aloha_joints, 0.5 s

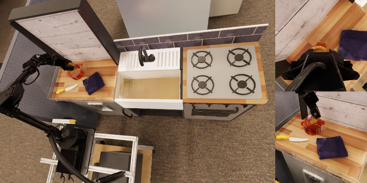R joints 23 14 14 -29 53 86, 355 79 92, 29 -31 -90, -74 -67 -1, 34. Camera -1 -501 700, 31 30 -90, 10 -96 -28
[0.402, 0.245, 0.251, -0.504, 0.929, 1.495, 0.67]

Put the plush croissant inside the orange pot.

[0.436, 0.271, 0.276, -0.547, 0.873, 1.498, 0.00]
